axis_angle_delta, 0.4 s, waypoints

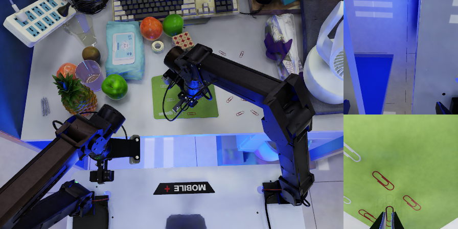R 293 -43 32, -3 -2 -100, 69 -72 0, 7. L 125 217 76, 0 1 -100, -100 3 0, 86. Camera -31 36 871, 32 -1 -95, -6 -100 -1

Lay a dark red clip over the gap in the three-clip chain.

right position: -1.9 1.6 0.0; rotation: 0.04 -0.03 1.00 18.1; gripper: 0.0
left position: 0.0 0.0 0.0; rotation: -0.99 0.09 -0.12 0.1; gripper: 8.7
